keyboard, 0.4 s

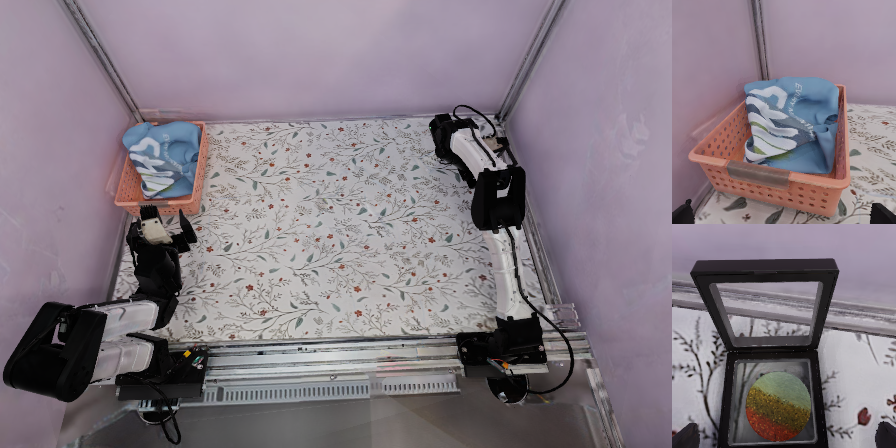R 432 953 718, 75 65 14, 20 -2 -98, 94. L -416 839 482, -31 8 95, 95 6 30, 94. Camera 995, 0 87 49, 100 0 0

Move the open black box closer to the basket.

R> d7 f12 w5 e1
